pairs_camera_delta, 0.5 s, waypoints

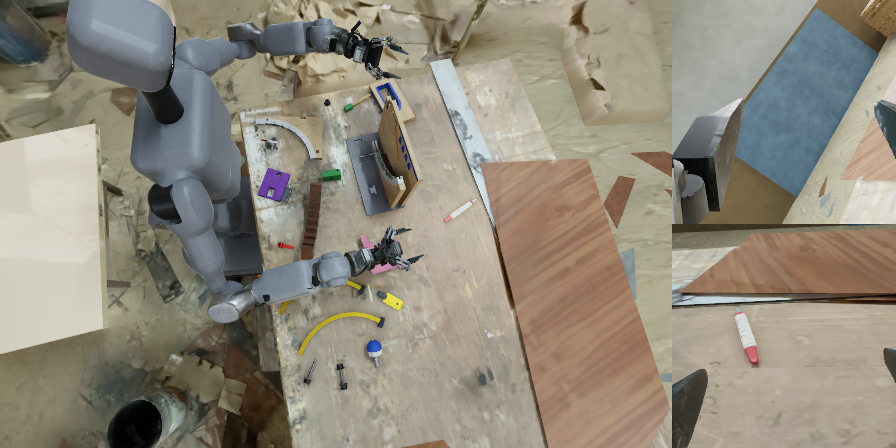R 259 59 953, 90 -24 37, 35 90 -26, 88. L 199 -479 898, 81 50 -32, -20 73 65, 66. Camera 1088, 1 -26 -96

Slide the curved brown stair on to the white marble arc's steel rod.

L: position x=-58 y=+128 z=-29 rotation rx=+23.5 ry=+21.4 rz=+10.5 grip=-1
